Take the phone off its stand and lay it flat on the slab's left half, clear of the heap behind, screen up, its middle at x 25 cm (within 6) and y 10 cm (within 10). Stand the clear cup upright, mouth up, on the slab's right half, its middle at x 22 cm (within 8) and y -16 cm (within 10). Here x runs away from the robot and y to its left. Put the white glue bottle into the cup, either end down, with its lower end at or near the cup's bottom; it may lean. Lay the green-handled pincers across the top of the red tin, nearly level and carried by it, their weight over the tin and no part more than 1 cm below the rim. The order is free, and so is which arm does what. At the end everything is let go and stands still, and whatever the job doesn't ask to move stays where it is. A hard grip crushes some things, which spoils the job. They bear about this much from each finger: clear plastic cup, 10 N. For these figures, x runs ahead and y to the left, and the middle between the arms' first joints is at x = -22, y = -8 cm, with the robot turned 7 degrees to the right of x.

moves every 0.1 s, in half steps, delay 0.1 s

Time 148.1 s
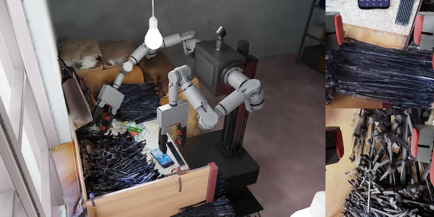C535 R388799625462564433555574539106e477697739 L511782558501600498588500547106e554712530

R500500500500500500500
R500500500500500500500
R487476502
R493482502
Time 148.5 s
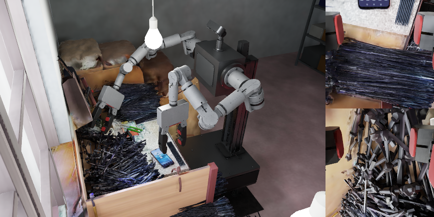C535 R389799625463564433555573540106e477698738 L511782558501600498588500547106e554712530

R497494500e500496500
hold
hold
hold
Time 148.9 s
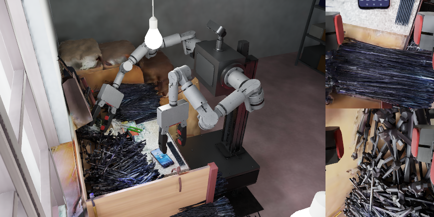C535 R388796624462564433554574540106e477696738 L511782558501600498588500547106e554712530

hold
R502500513504498498500
R504500522507496495500
R504512517504498496500
R502520507
R500514503
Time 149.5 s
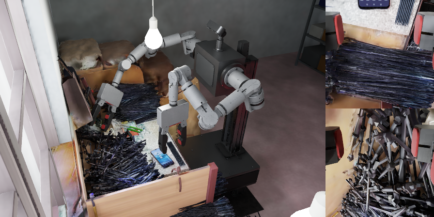C535 R389798627464566434556572542106e477696739 L511782558501600498588500547106e554712530

R501504501
hold
hold
hold
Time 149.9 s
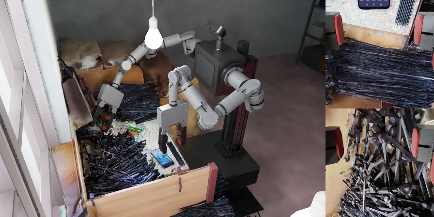C535 R389799627465567434556571542106e477697739 L511782558501600498588500547106e554712530

hold
R500502500
R500504500
R500506500
R500506500
R500506500
R499504499e505502488
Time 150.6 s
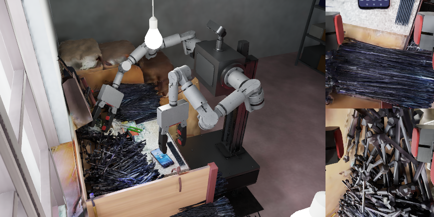C535 R389800628465567434556571542106e477697739 L511782558501600498588500547106e554712530

R500504500e505502488
hold
R501504499
R500506500
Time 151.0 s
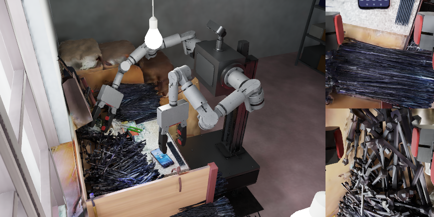C535 R388801629464567435556571542106e477698738 L511782558501600498588500547106e554712530

R501506499
R500504500
R500504500
R500506500
